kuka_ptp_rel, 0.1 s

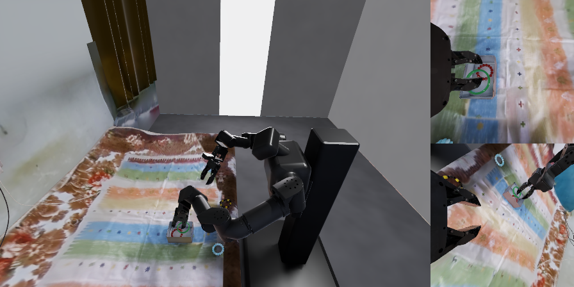R joints -12 -52 4 -132 -58 80 5, 421 -217 187, 44 39 -81, 65 -76 -1, 30. L joints -78 25 -94 -85 21 57 -38, 552 77 95, 25 -13 -96, -97 -5 -25, 9. Camera 283 825 1173, 5 -84 -54, -100 -6 0

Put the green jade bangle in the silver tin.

R: GRIP(29.7)
L: PTP_REL {A1 1.19, A2 -0.59, A3 0.05, A4 1.85, A5 -0.06, A6 -1.15, A7 0.60}
L: GRIP(0.0)
